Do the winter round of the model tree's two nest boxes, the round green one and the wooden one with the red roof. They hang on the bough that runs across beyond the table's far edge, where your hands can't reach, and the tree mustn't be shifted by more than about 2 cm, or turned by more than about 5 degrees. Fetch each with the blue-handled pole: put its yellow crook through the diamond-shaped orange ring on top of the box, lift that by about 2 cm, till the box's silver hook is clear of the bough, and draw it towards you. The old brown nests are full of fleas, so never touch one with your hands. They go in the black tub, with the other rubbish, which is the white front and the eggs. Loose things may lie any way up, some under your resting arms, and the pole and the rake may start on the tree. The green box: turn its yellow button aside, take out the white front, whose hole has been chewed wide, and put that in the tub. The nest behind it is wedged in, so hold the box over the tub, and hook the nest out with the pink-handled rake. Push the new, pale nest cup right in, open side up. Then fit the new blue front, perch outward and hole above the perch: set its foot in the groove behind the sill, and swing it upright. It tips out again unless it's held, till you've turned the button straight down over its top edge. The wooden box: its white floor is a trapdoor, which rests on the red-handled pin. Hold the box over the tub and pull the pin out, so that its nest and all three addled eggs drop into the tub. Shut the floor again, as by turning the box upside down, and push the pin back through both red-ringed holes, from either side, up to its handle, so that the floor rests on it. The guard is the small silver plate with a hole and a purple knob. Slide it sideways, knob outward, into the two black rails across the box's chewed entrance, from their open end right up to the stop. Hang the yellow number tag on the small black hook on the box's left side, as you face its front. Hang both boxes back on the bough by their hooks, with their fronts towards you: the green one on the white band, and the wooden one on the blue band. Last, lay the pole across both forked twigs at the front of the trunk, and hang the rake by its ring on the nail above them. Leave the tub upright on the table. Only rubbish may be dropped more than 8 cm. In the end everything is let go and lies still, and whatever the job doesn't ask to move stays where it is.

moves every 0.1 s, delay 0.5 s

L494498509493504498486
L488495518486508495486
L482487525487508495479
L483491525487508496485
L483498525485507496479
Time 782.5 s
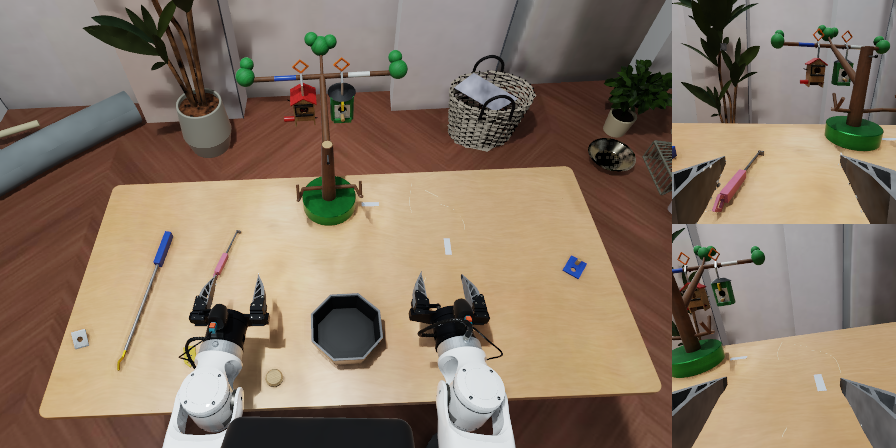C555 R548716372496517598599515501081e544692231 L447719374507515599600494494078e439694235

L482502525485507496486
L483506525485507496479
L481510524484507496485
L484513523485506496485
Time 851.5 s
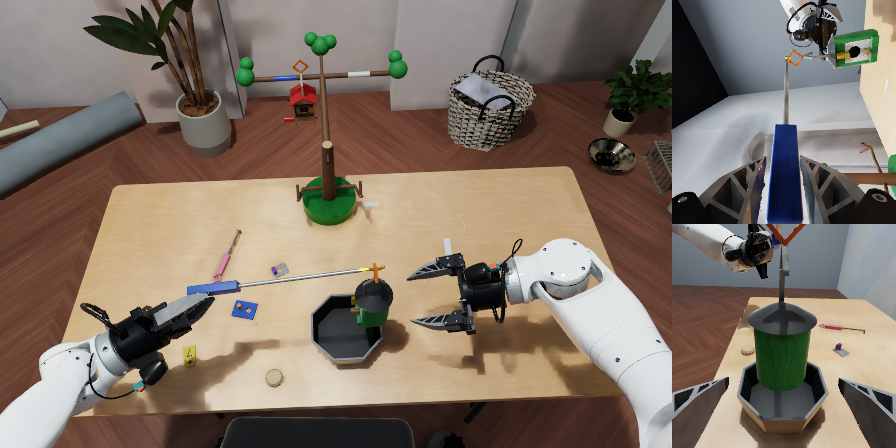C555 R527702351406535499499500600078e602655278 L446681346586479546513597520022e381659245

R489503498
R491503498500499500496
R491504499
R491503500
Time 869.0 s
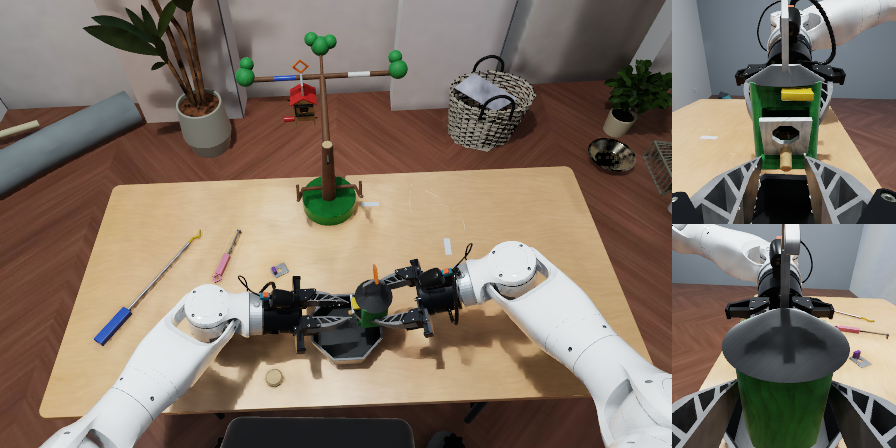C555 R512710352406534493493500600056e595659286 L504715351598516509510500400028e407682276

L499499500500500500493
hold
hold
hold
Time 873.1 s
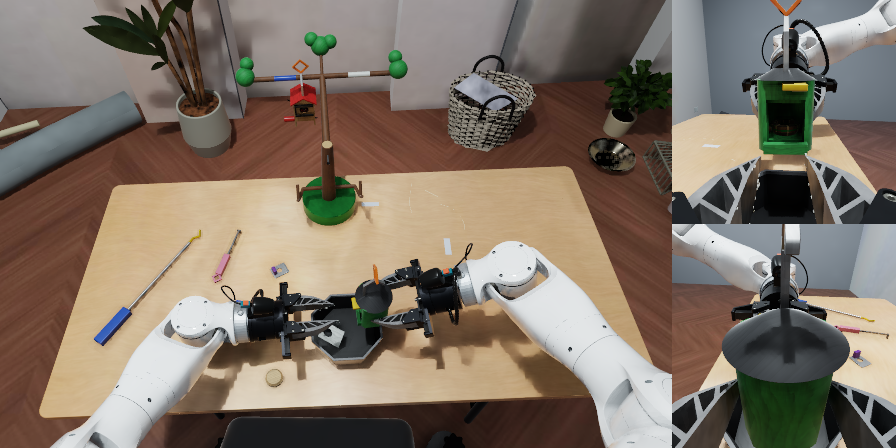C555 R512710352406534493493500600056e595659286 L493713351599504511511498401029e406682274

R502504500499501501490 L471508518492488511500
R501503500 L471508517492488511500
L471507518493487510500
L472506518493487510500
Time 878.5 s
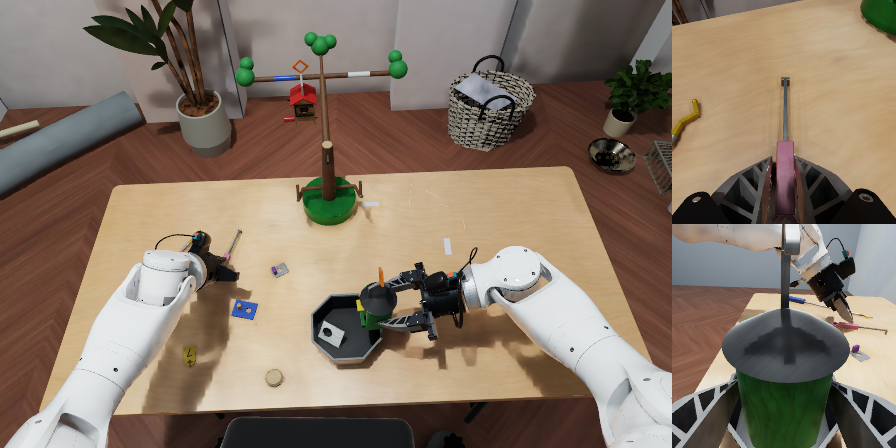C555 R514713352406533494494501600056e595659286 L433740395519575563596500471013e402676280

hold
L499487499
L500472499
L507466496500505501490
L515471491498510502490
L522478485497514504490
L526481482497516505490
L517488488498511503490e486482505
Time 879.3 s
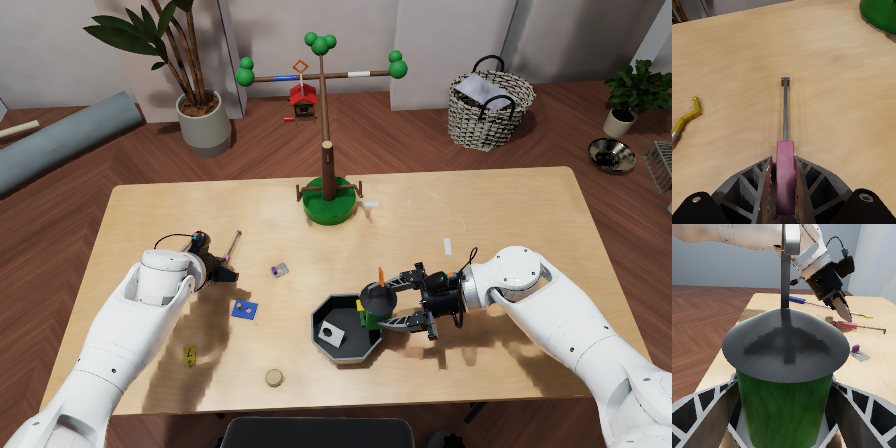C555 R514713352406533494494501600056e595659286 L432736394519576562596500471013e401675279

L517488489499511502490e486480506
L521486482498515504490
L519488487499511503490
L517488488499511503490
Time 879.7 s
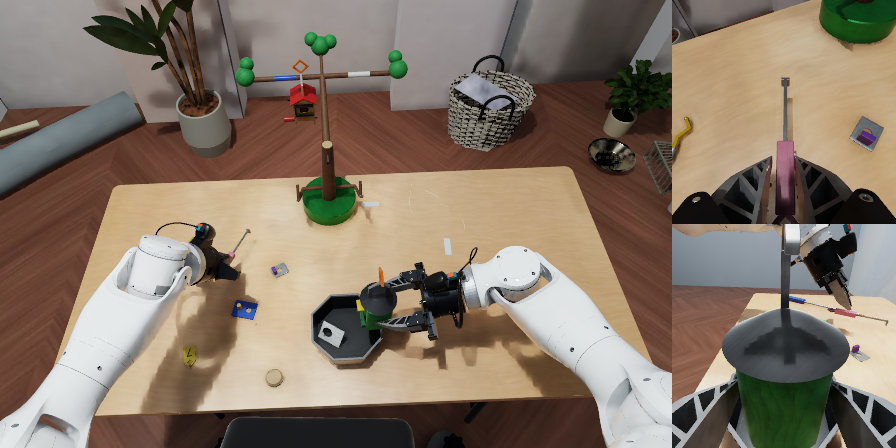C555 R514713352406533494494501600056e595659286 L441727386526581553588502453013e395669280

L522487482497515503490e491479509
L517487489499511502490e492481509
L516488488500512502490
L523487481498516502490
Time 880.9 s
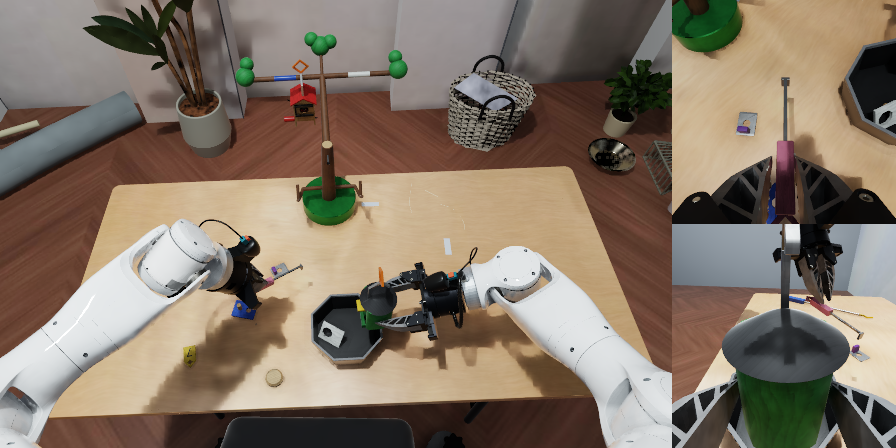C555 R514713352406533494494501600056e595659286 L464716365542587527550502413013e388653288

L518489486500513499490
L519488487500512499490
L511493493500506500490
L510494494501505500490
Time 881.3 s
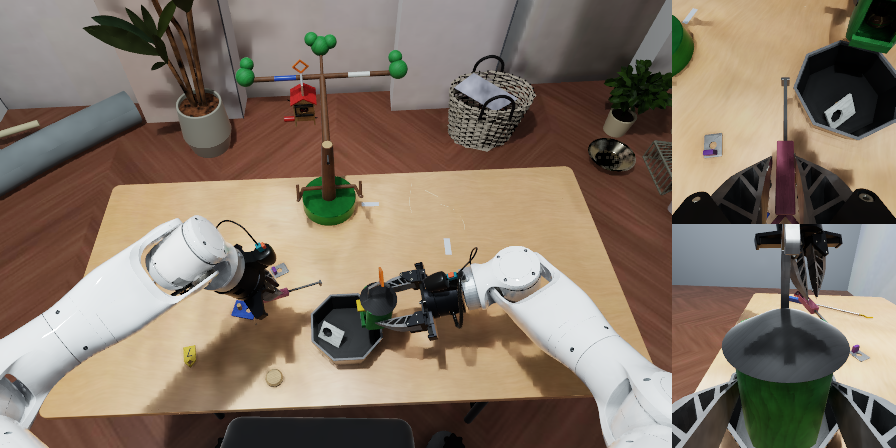C555 R514713352406533494494501600056e595659286 L470712359545587518534501406013e388648291

L510494493500507499490e501490506
L511493493500507499490e501489507
L507494496501505500490
L508495495500504499490
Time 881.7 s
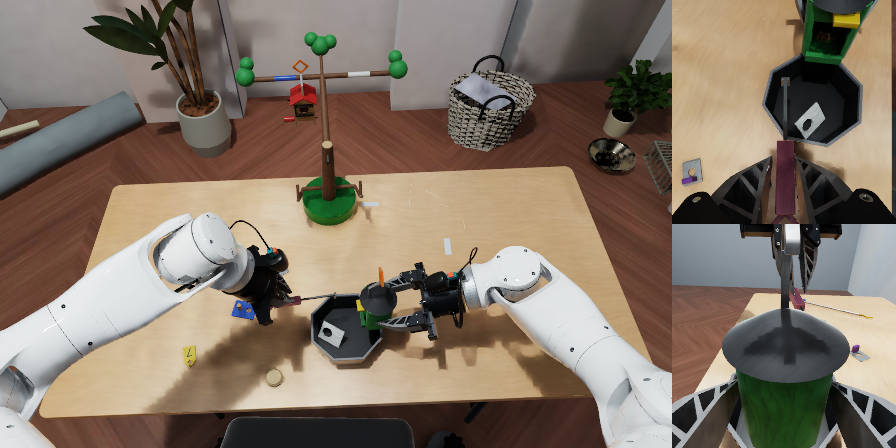C555 R514713352406533494494501600056e595659286 L475710355548587512523500403013e389646293

L507496495500504499490
L507495496500504500490
L507495496501504500490
L506496497501503499490
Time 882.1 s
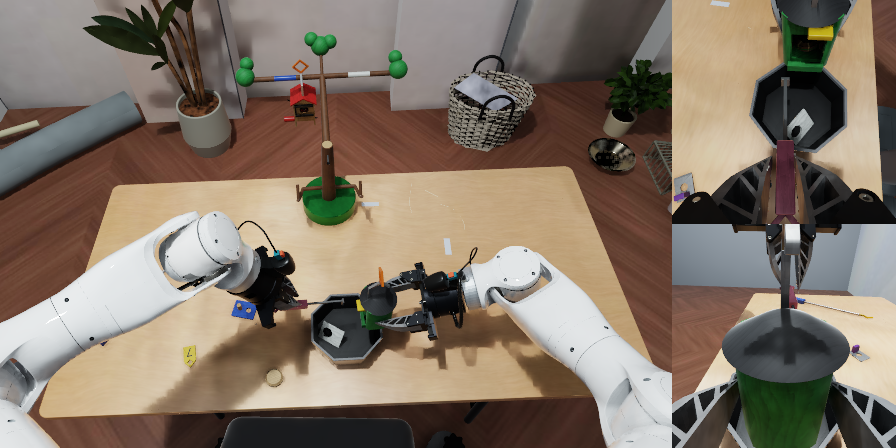C555 R514713352406533494494501600056e595659286 L479708352549587507514500401013e390644295

L503497498
L501498499
L501498500
L501498500
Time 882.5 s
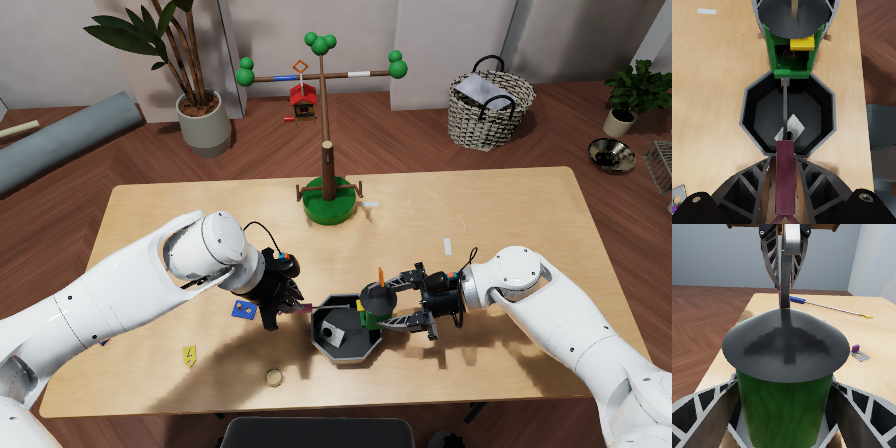C555 R514713352406533494494501600056e595659286 L481707350550586505509500400013e390644296

L501498500
hold
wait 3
L504501500
L508501500499499500490
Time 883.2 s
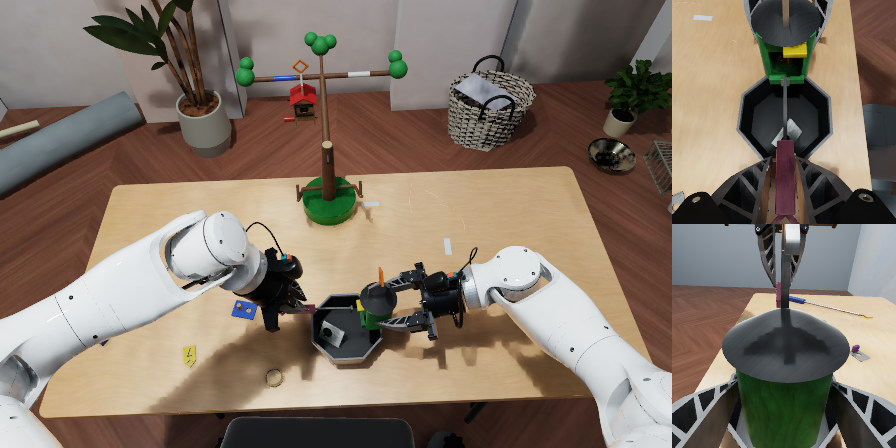C555 R514713352406533494494501600056e595659286 L482706349550586504509500400013e390643296

L511502499
L510502500499499499490
L512502501
L514501502
L515501501
L514501501
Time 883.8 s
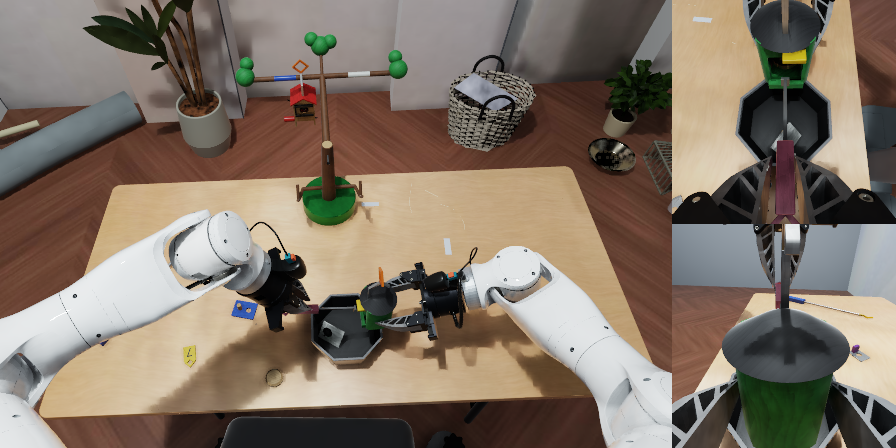C555 R514713352406533494494501600056e595659286 L484706349550586504509500400013e392644297

L514502501e508497509
L514502502e508496509
L510507502
L508511501
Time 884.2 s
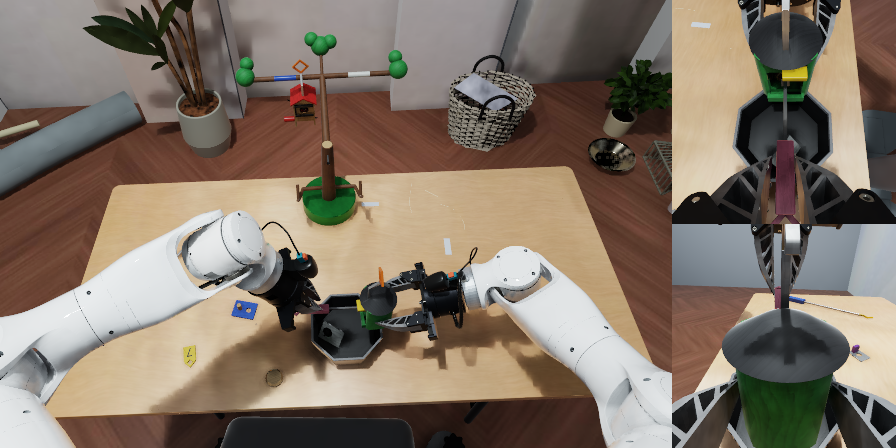C555 R514713352406533494494501600056e595659286 L489707350551586504510499400014e395645300

L503511499
L500507499
L495504500
L490502499
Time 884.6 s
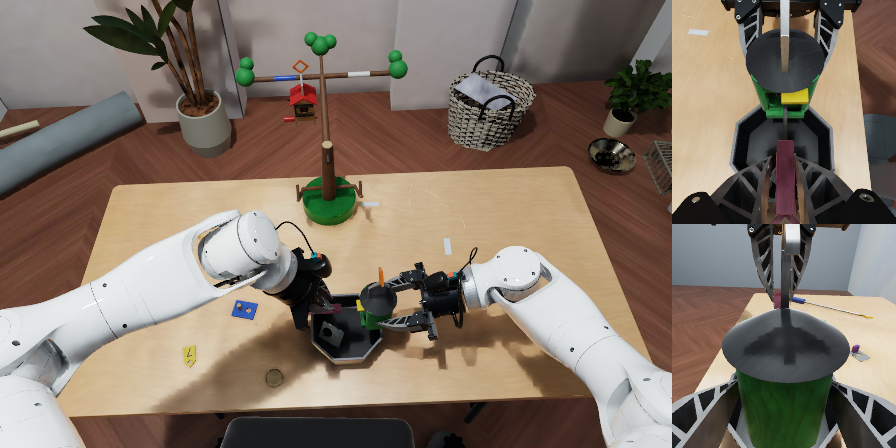C555 R514713352406533494494501600056e595659286 L495708350551586504510499400014e398646303

L487502499e491490495
L488501498e491489496
L486500499
L486500499
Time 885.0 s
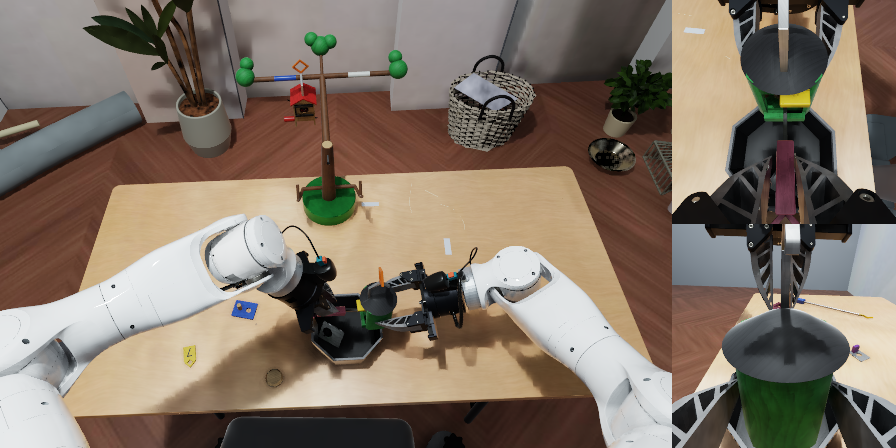C555 R514713352406533494494501600056e595659286 L494710350551586504510499400014e398645303

L486500499
L485500499
L484500499
L485499499
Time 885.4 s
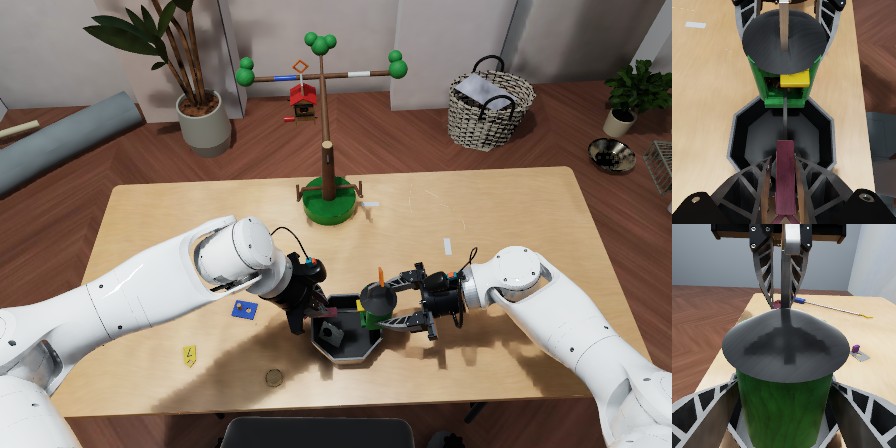C555 R514713352406533494494501600056e595659286 L490711350551586504510499400014e395643301

L490499499
L492492499
L491484499
L493488501
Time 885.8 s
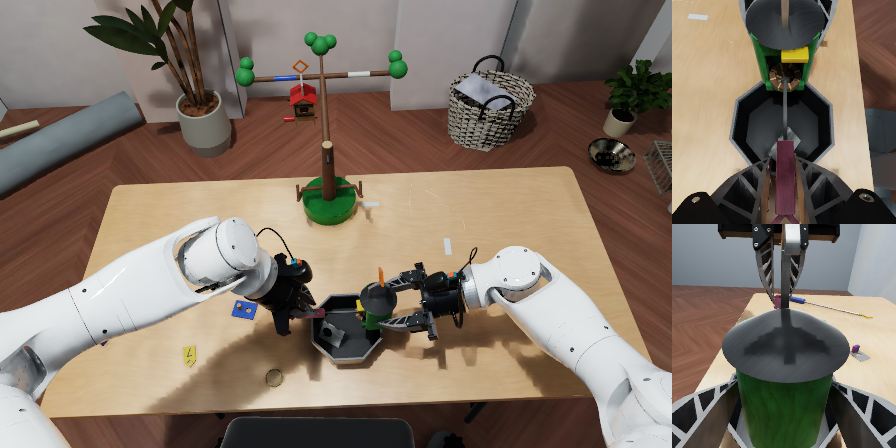C555 R514713352406533494494501600056e595659286 L483710349551586504510498400014e391641298

L498495502
hold
hold
hold
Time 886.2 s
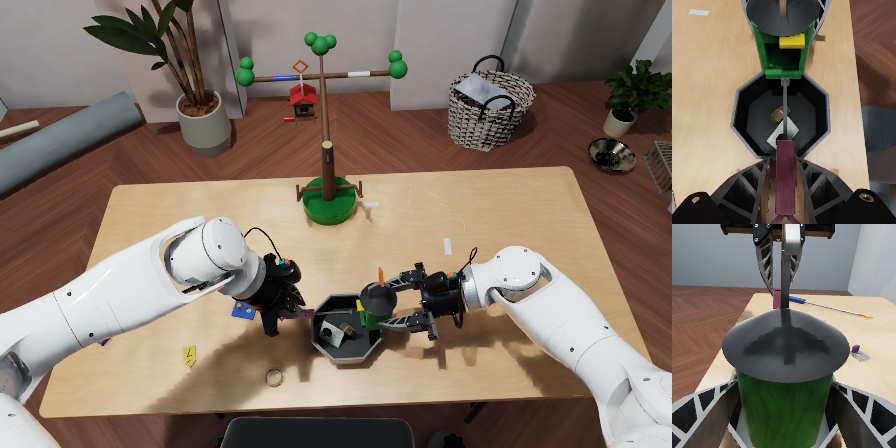C555 R514713352406533494494501600056e595659286 L480707348551586503510498400014e389640296

hold
L500500500510517501490
L500500500521535502490
L498501499523540503490
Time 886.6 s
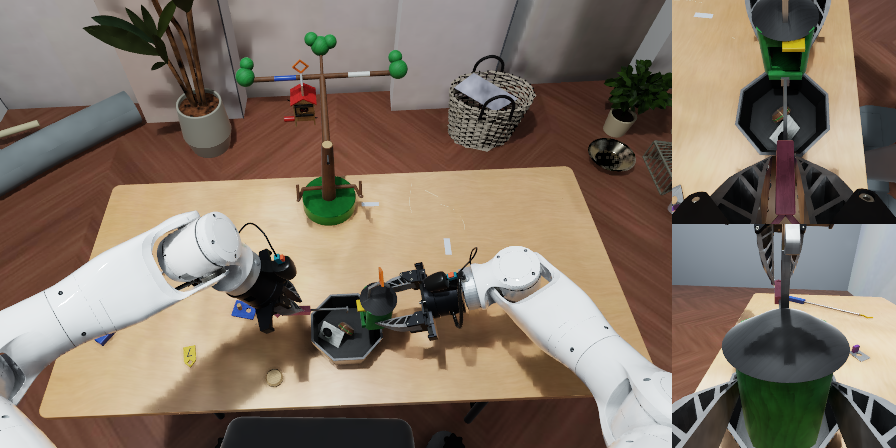C555 R514713352406533494494501600056e595659286 L479706349551586504510499400014e388638295

L498501499523540503490
L499501499524539503490
L499501499523539503490
L499500499523540502490e498504497
L499500500523540502490e498506496
L502501514518521505490
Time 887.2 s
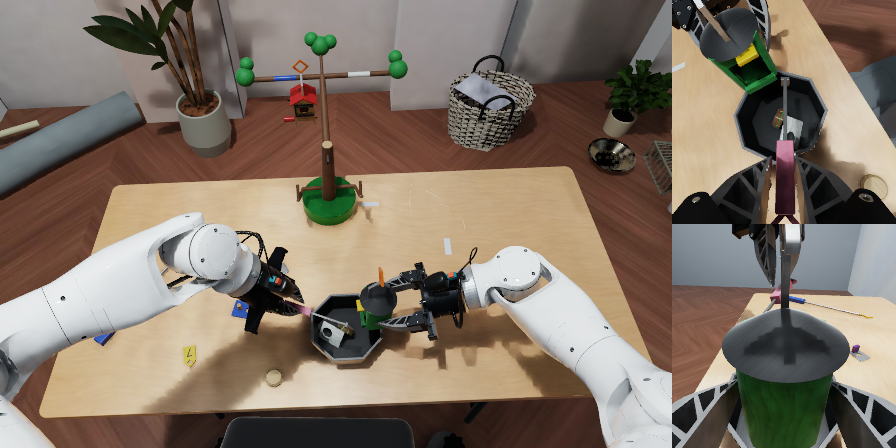C555 R514713352406533494494501600056e595659286 L480706349552586504455531416013e388636296

L505501530514503507490
L507499525510500504490
L506499526510499504490
L506500534512498507490
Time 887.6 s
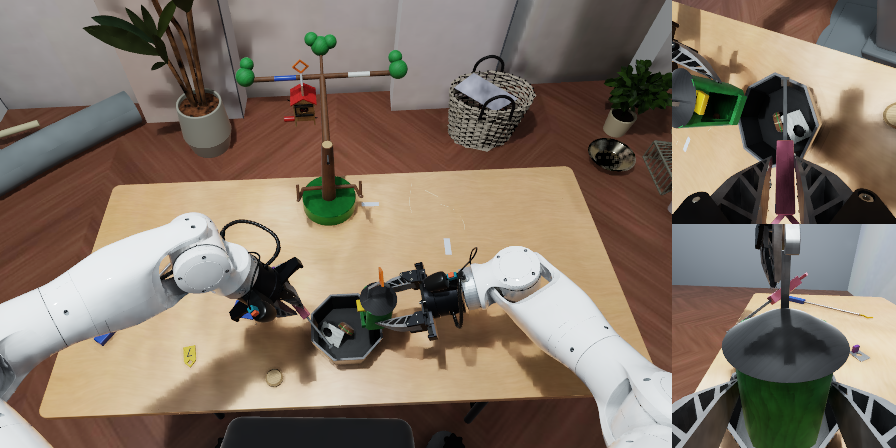C555 R514713352406533494494501600056e595659286 L479706349551586503418550473013e388635296

L507499525509500506490
L505500526509500506490
L505500533512499507490
L506500525509499506490
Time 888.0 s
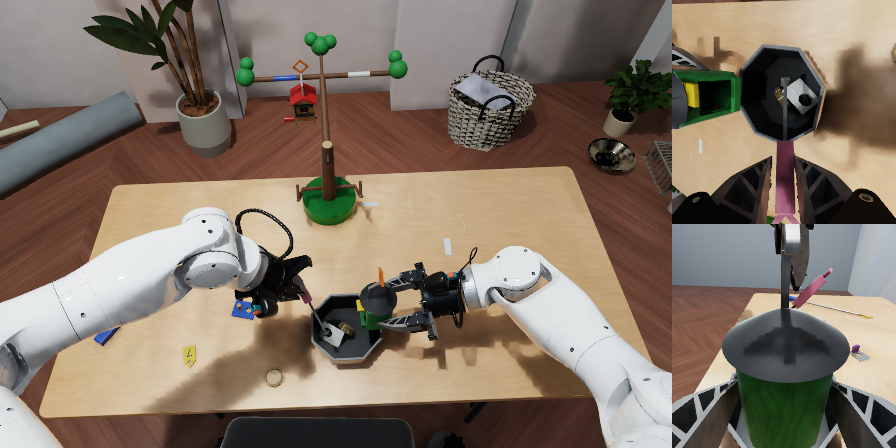C555 R514713352406533494494501600056e595659286 L481706362543588520413546483013e392637300

L506500525509499506490e515507511
L506500533511499508490e519508513
L507502524508499506490
L505501525509499507490
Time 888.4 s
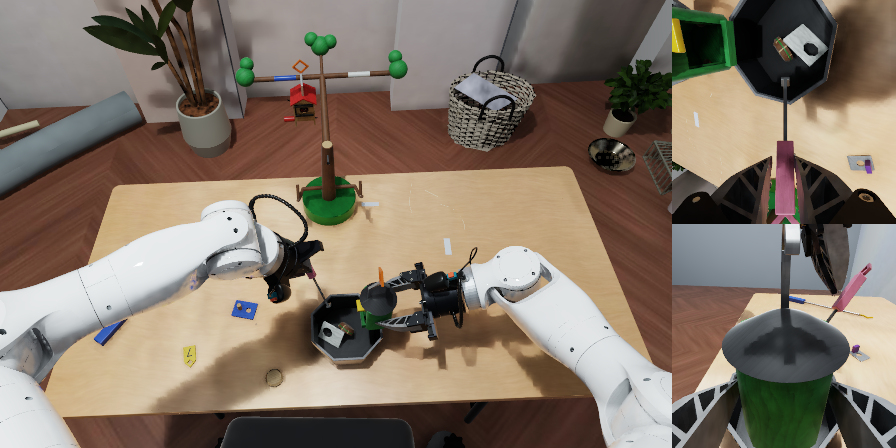C555 R514713352406533494494501600056e595659286 L484706373535587533409541489013e397637305

L505502532511499509490
L506501525508499507490
L504500526508499507490
L504500533510499509490
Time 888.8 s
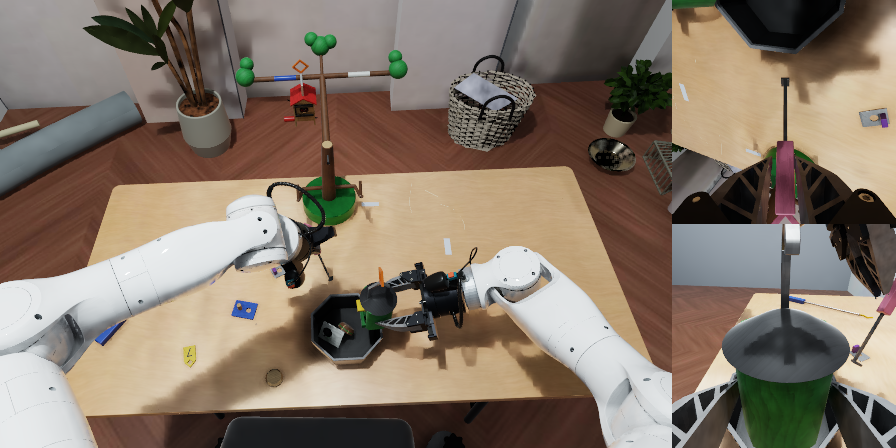C555 R514713352406533494494501600056e595659286 L486705386525584548406532493013e405639311

L505500526508499508490
L505500525508498508490
L504500528509498508490
L505501526508499508490
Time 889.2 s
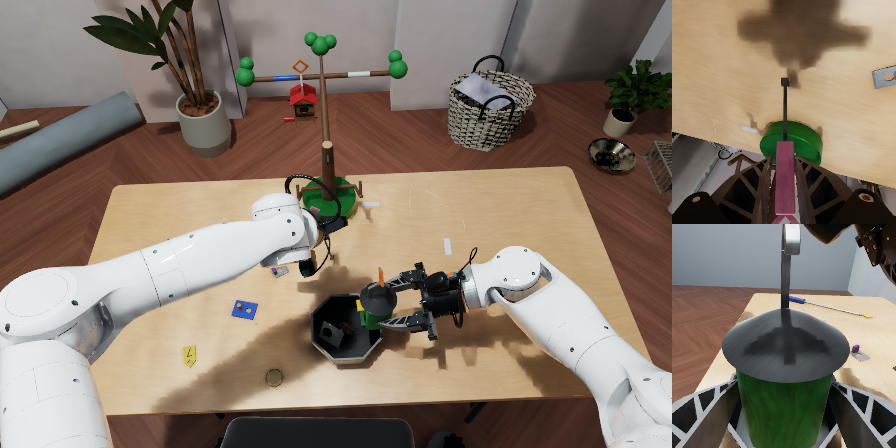C555 R514713352406533494494501600056e595659286 L488705398515579560403522496013e414640315

L502501515504499505490
L502500511503499503490
L502499514504499504490
L503500513504500504490
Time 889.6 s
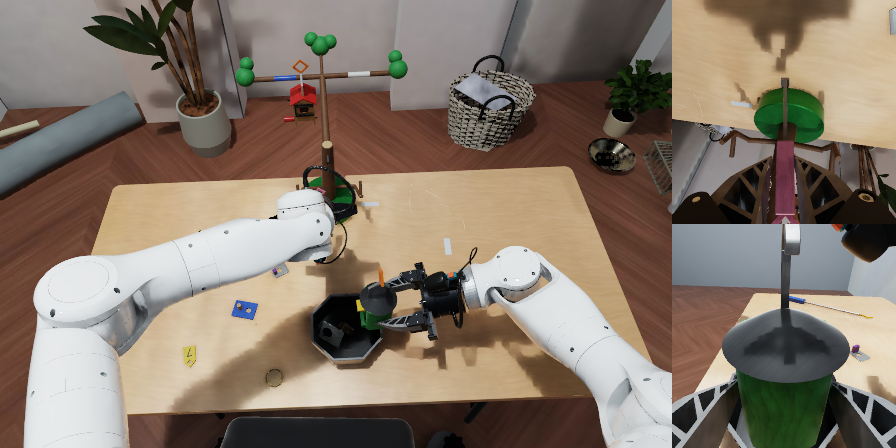C555 R514713352406533494494501600056e595659286 L490705409505572569401512496013e423640319

L502501510504500503490
L501501509503499503490
L503502507502499503490
L502502506502500503490
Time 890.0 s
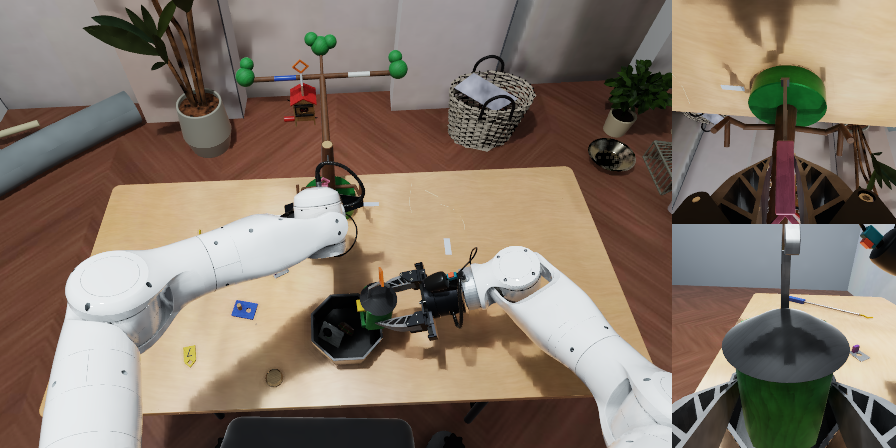C555 R514713352406533494494501600056e595659286 L491705414501568573400507495013e429640320

L501502506502500502490
L502502506502500502490
L502502503
L501503500
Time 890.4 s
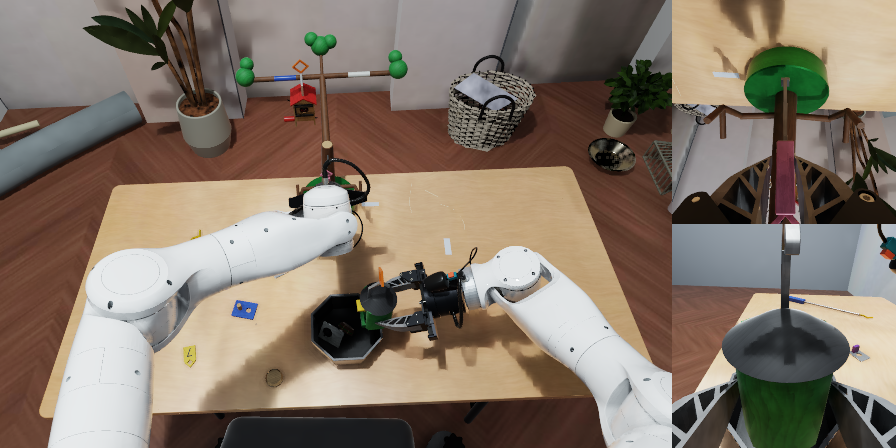C555 R514713352406533494494501600056e595659286 L492704419497564577400503494014e435641321

L500502499
L501502499
hold
hold
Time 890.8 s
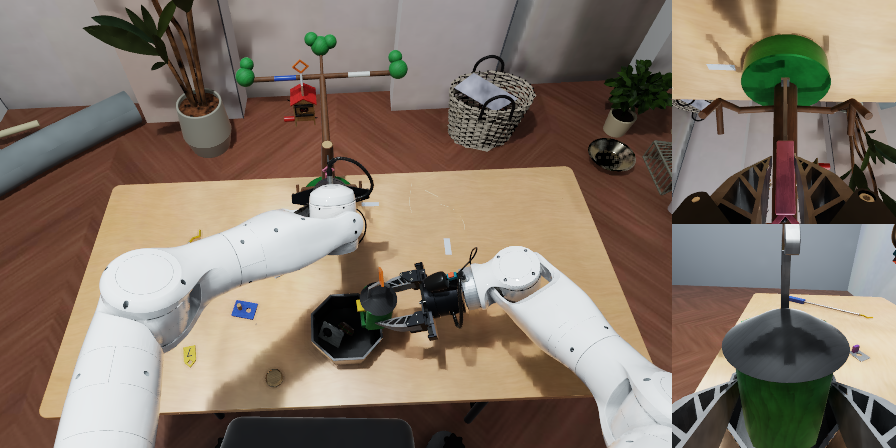C555 R514713352406533494494501600056e595659286 L492704421496562578400501494014e437641321

hold
hold
L500501507
L499502512499500500490
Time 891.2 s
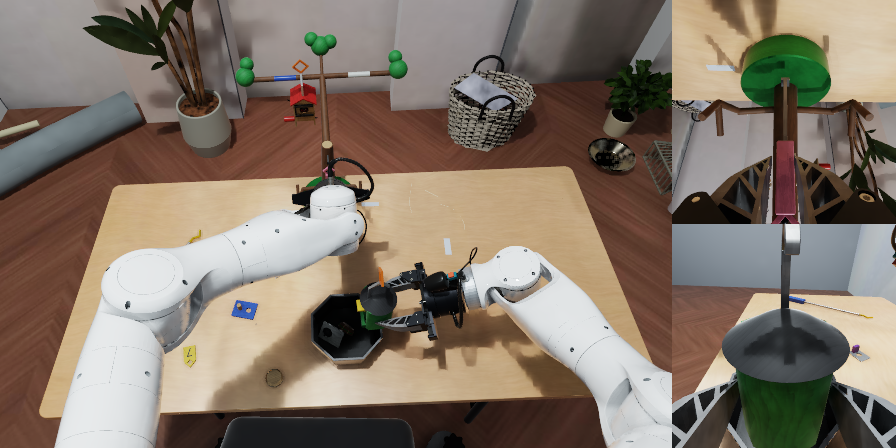C555 R514713352406533494494501600056e595659286 L493705421496562578400501494014e438641321

L498502509
L498501507
L499501507
L499500506
L499500506
L500501507
L499501506
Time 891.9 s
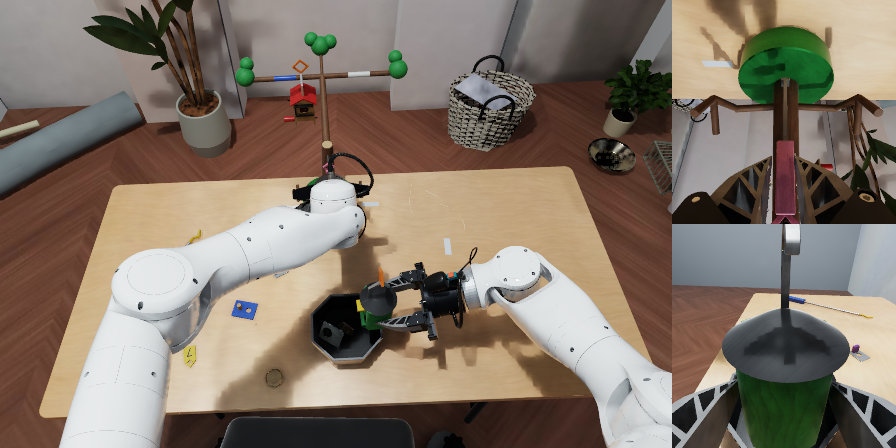C555 R514713352406533494494501600056e595659286 L493705424496563578400500494014e441642321

L499502503
L499503501
L499503500499500500518
L500501500499500500518
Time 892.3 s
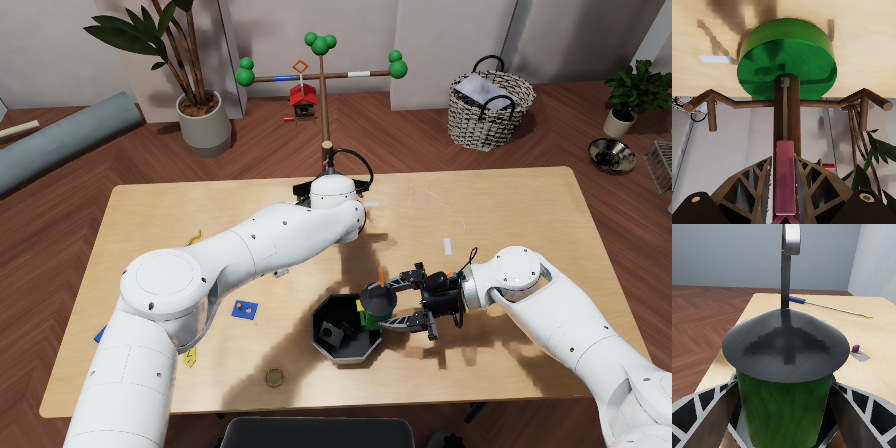C555 R514713352406533494494501600056e595659286 L492705428496563578400500494014e443642321

L500501500500500500514
hold
hold
hold
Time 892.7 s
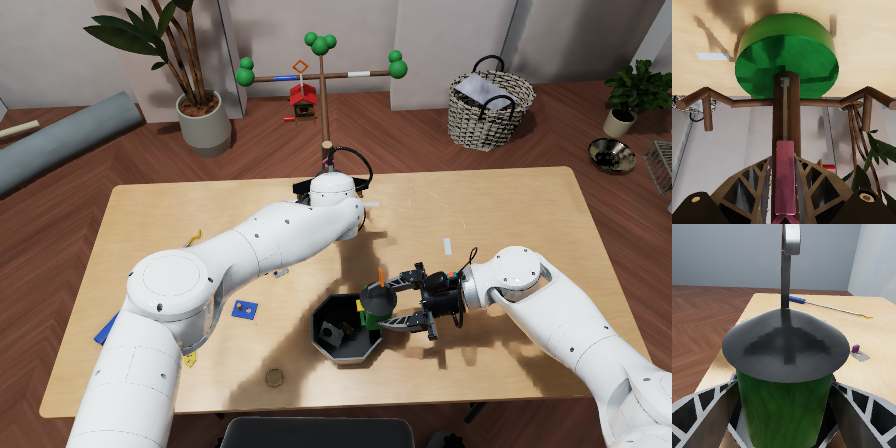C555 R514713352406533494494501600056e595659286 L492706428496563577400500494016e445642321

hold
hold
hold
hold
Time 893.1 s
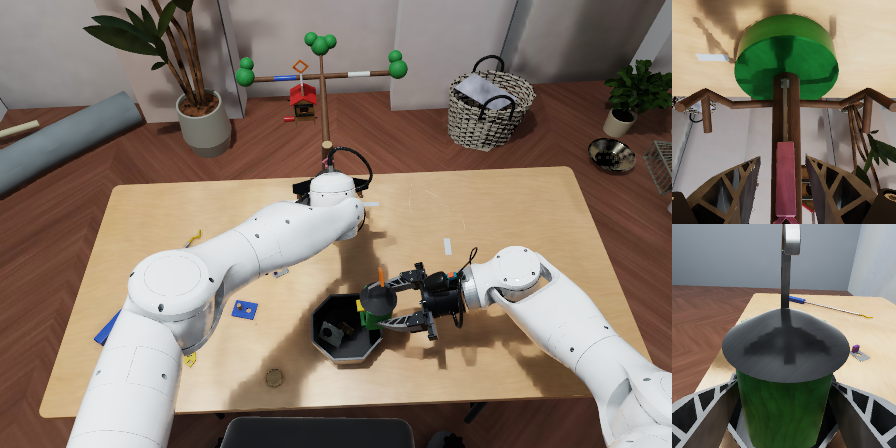C555 R514713352406533494494501600056e595659286 L492706428496563577400500494030e443642321

hold
L501490489
L502481477
R493493496500502507490 L504478474499500497500
R486486491500503514490 L503483473498500495500
R483484488499503516490 L497494474495499490500
R483483489499503516490 L495504473492498485500
R482483488499503517490 L491509473491497483500
R481483488499503517490 L492510472491498483500
R481484488499503516490 L491510473491497483506
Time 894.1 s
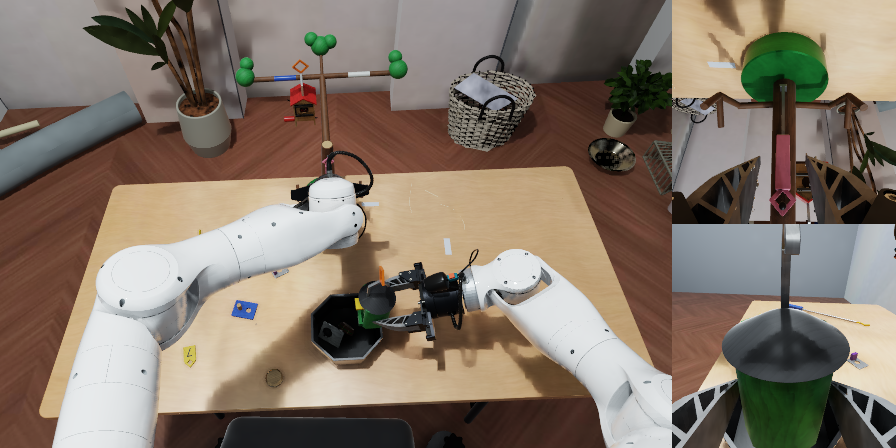C555 R511709351403524496496500600056e595660284 L492700418496565576400503493030e433640321

R482483488499503516490 L492510473490497483506
R482483488499502517490 L492510472490497484505
R482482488499502517490 L490509473490496485500
R489490493499502509490 L491510472488496486500
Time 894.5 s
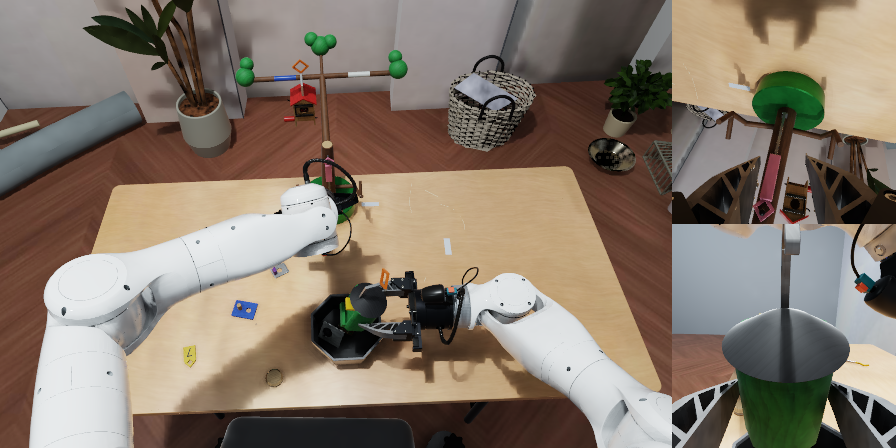C555 R504702346400500501501500600056e594665280 L488703407510574567404524488030e420641317

R496498497 L491510473488496486500
L491509474488496486500e480511480
L489510473487496487500e481511479
L490510473487496487506
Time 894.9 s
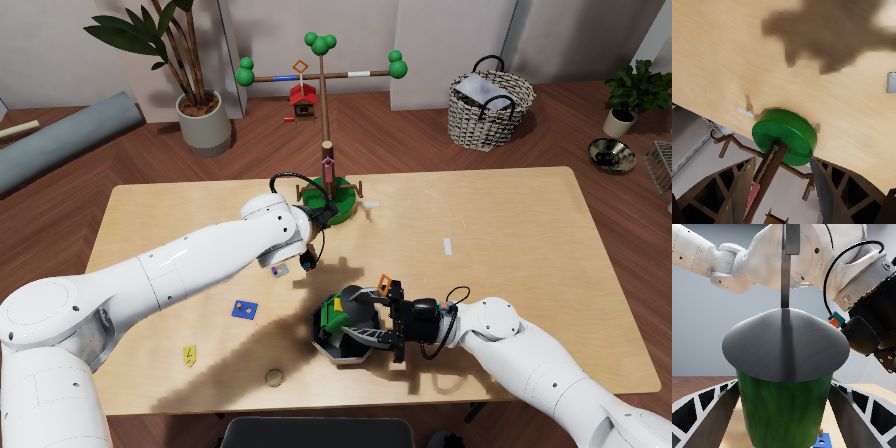C555 R497695342403476505505501600056e591670277 L484708395525579556412543478038e407644310

L490510473487496487506
L490510473486495488505
L489510474485495489500
L490510474485496490500
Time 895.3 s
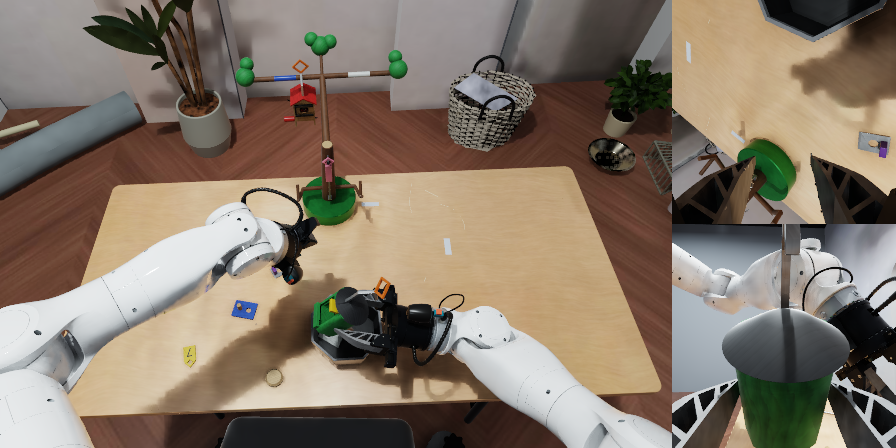C555 R496694341404474506505502600056e590671276 L480712383538583541424553463038e399647303

L488511475485496491500
L488511474484496491500
L487511474484495491500
L488511474484495492505
